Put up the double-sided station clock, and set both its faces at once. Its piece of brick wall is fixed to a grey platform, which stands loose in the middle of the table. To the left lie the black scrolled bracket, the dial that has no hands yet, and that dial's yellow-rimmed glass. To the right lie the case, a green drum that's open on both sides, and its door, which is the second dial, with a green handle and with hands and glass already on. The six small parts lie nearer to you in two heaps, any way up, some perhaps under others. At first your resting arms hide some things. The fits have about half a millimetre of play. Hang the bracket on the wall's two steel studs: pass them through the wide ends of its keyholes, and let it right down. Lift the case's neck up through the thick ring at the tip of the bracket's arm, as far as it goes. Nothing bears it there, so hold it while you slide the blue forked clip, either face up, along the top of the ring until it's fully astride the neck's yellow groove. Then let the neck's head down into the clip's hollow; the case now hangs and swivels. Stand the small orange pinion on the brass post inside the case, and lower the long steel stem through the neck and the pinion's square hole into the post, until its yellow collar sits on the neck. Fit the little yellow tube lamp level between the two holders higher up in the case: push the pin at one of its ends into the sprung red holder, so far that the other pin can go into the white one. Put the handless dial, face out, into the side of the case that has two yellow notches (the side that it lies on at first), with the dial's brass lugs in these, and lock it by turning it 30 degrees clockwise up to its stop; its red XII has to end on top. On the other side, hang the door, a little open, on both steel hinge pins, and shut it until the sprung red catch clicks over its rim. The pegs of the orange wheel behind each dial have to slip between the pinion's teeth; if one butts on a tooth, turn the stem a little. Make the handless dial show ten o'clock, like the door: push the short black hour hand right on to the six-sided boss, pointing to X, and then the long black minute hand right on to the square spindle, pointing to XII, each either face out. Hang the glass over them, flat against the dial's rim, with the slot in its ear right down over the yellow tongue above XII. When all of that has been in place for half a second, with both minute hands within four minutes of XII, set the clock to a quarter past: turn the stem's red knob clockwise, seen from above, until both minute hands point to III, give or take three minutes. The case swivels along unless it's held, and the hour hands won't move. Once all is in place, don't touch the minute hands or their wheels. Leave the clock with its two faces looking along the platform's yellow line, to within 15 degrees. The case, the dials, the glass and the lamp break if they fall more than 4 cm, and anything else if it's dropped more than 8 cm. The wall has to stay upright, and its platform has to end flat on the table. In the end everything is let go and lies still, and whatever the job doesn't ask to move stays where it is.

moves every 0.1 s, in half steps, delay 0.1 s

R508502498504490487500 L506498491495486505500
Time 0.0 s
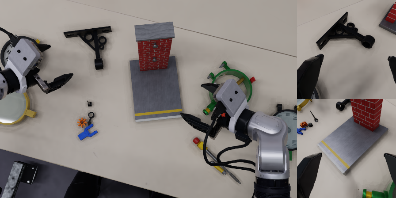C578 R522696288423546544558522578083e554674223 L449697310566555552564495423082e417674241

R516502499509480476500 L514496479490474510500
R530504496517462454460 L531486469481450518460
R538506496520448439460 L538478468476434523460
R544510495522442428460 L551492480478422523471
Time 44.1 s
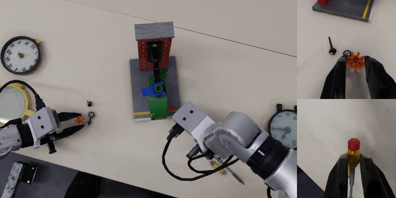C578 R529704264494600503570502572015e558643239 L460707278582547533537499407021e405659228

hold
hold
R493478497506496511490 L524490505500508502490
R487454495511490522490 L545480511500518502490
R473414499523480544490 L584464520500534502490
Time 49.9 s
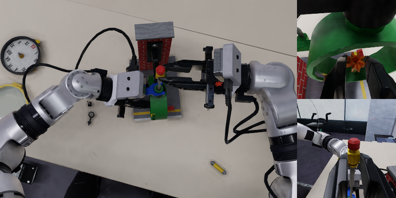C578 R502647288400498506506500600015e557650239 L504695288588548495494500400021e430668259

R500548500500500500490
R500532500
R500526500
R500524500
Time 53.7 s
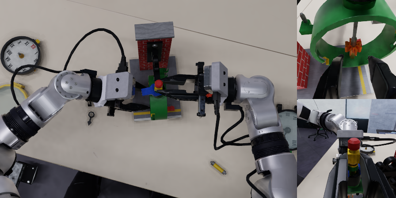C578 R502667288400499504504500600015e553660240 L499695287587548495494501400031e426667257

L485496499
L493498497
L495498497
hold
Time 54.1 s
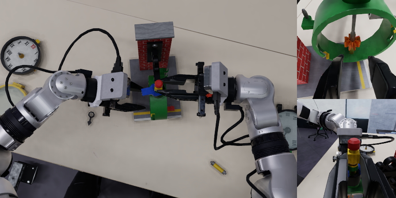C578 R502667288400499504504500600015e553660240 L497695287587548495494501400031e425667256

hold
hold
hold
hold
hold
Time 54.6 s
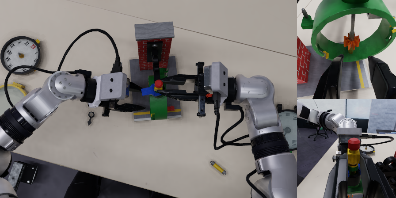C578 R502667288400499504504500600015e553660240 L496694287588548495494500400031e424667255

hold
R500502500498500498514 L479486455500494478487
R500502500498500498513 L457472411499488453487
R510502498498500498511 L489466425503484424492
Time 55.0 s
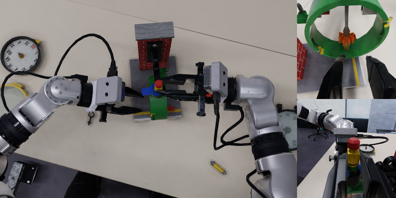C578 R502668288400500505505502600026e553660239 L491696279591540497499496400019e422671250

R522494498 L541454469509482404500
R546506487498506490500 L542470504510486431500
R562516475494510481500 L509498506507492474500
R571544445487520458500 L498504498
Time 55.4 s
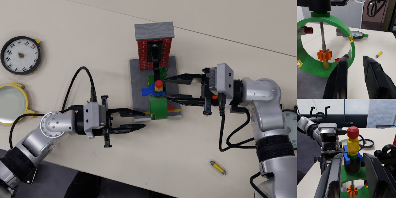C578 R510671286401507509509505599027e557657234 L496690276600499507507500400018e421680238

R563566426480528441500 L503504493
R561584410473530428500 L503504493
R551584410473530428500 L503506493
R555586409471530428500 L503506493
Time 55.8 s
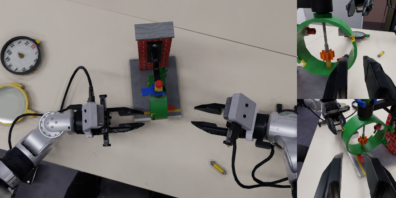C578 R522682275412542523529511595027e566648220 L496690276600499507507500400018e421680238

R561588408471532426500 L503504495
R563590408471534426500 L501504496
R567592407471534426500
R557576419475528438500
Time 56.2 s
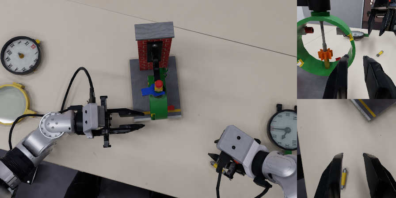C578 R535699257450582528556506583027e566635209 L496691276600500506506500400018e421680238

R550562435478522449500
R531536461486514470500
R518518478491506487500
R506506489
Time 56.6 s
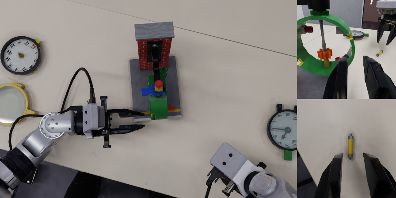C578 R540706250471593524563499577027e566633207 L496691276600500506506500400018e421680238

R502502491
R503502493
R503502493
R501502496
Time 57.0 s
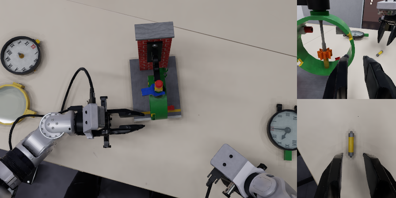C578 R541706250472593524564500577027e566633207 L496691276600500506506500400018e421680238

hold
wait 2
R495518505 L509500502
R491536508502500502500 L519500502
R495532507 L517500503
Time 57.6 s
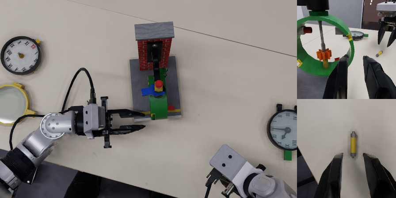C578 R539708249470593523564501577027e566634208 L497691275600499506506500400018e422680238

R502522508 L515502505
R498518509 L520502506500498502500
R493520507 L524502507502496502500
R497520507 L526502507
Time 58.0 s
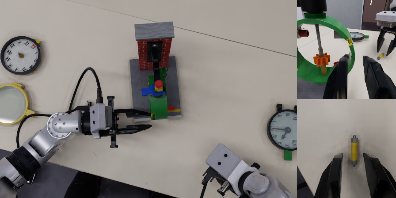C578 R539713250470592524564501577027e567639210 L501691276600499507507500400018e424681239

R499514504 L517502505
R501508504 L509502502
L501502504500498502481
L501500504500500502481
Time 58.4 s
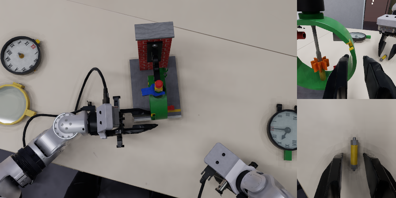C578 R538715251471593524564501577027e567640210 L503691276600499508508500400012e425682240

L500500502500500500493
hold
hold
hold
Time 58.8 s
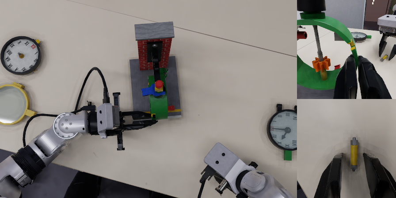C578 R538715251471593524564501577027e567641211 L503691276600499508508501400004e426682240

L494500501500514500496
L488502502500530502496
L488502502500524500496
L486502503498526500496
L486502501498530498496
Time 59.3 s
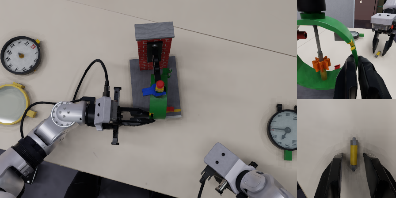C578 R538715251471593524564500577027e567641211 L502691277600500494494502400004e427680244

L488502502498526500496
L486502503498526498496
L485502505498530500496
L489502504498524500496
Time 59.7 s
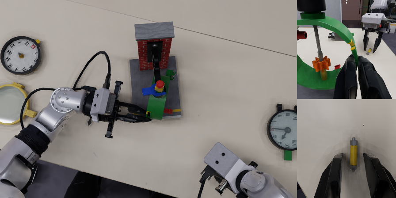C578 R538715251471593524564500577027e567641211 L500691277597500475475501403004e431679249

L490504502498512500496
L496502501
hold
hold
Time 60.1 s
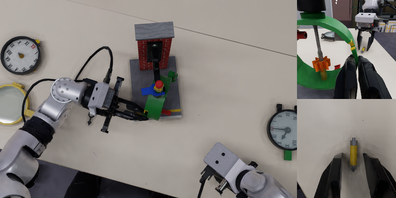C578 R538715251471593524564500577027e567641211 L499691277595500469469501405004e434678252

hold
hold
R500498500500500500473
R500498500500500500473
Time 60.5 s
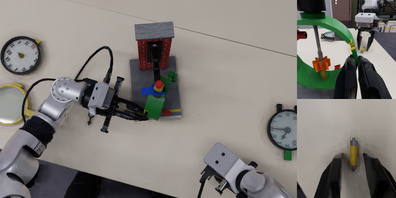C578 R538715251471593524564500577015e567641211 L499691277595500469469501405004e434678252

R500500500500500500486
R500500500500500500493
R500500500500500500493
R500500500500500500493
R502488500
R502478502
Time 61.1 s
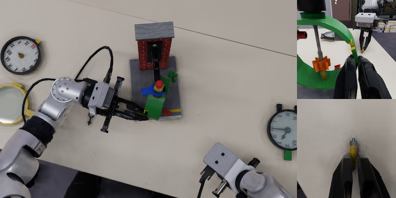C578 R538715251471593524564500577008e567640210 L499691277595500469469501405004e434678252

R500462500
R496452499
R495466497
R493484497
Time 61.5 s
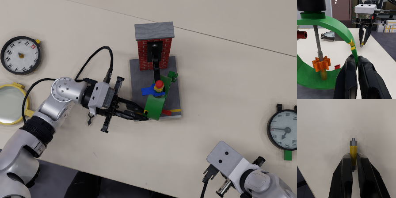C578 R539708252472593525563498577008e567636209 L499691277595500469469501405004e434678252

R495498497
hold
hold
hold
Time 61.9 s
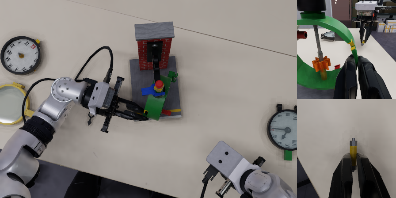C578 R539707251471593524563499577008e566635209 L499691277595500469469500405004e434678252

hold
R492494510493506514493
R485488517487512529493
R474476534476520552493
R466468544469526569493
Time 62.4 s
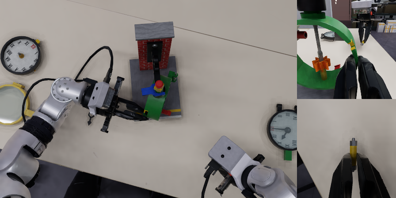C578 R537706253462590520566511575008e567637210 L499691277595500469469500405004e434678252

R462462553465530580493
R466460552463534581493
R466458554463534581493
R466454556463534581493
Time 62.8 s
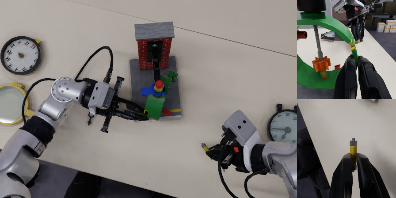C578 R529701261428568512561555556008e566645218 L499691277595500469469500405004e434678252

R468456555464534583493
R470456555464534583493
R470456555464532583493
R471452557464532583493
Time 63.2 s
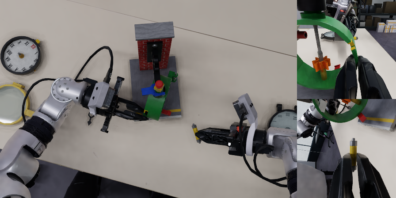C578 R522693271405524519528592527008e562656227 L499691277595500469469500405004e434678252

R473452558463532581493
R473452558463532581493
R466462552472524565493e461554518
R460468543481518547493e465548507
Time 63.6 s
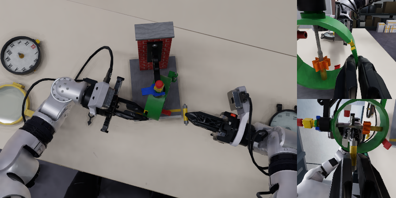C578 R515687280407485535486599504008e556664233 L499691277595500469469500405004e434678252

R465480528490510522493
R473484520498504509493
R482486510
R487492505
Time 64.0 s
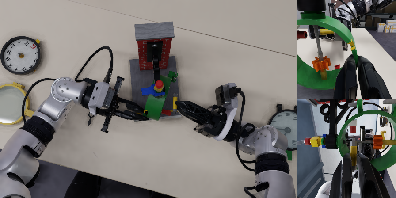C578 R511686284411480541478598500008e553669233 L499691277595500469469500405004e434678252

R492490502
R492492502
R494490501
R494492501
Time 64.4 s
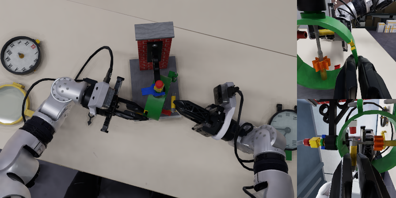C578 R511685284411479541478597500008e552670233 L499691277595500469469500405004e434678252

R494492501
R496494501
R496496499
hold
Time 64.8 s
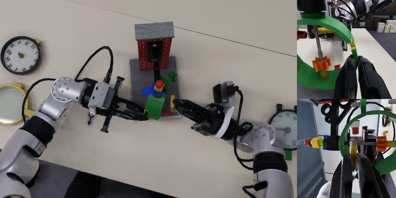C578 R510684284411478540477597501008e552670234 L499691277595500469469500405004e434678252

hold
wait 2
R496504503
R493504504
R489504504
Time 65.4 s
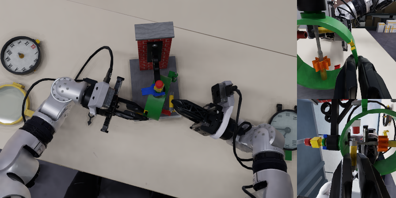C578 R509684284411478540476597501008e552670234 L499691277595500469469500405004e434678252

R487502507
R487500507
R489500504502500500493e486516501
R495498503e488514500
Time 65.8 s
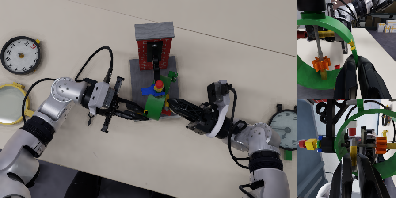C578 R507685285411478540476597501008e551671234 L499691277595500469469500405004e434678252

hold
R500502502
R501504504
R501504506
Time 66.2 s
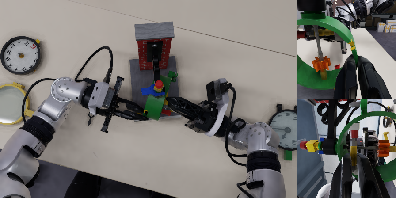C578 R507685286411478540477597501008e550672234 L499691277595500469469500405004e434678252

R501502506
R501502504
hold
hold
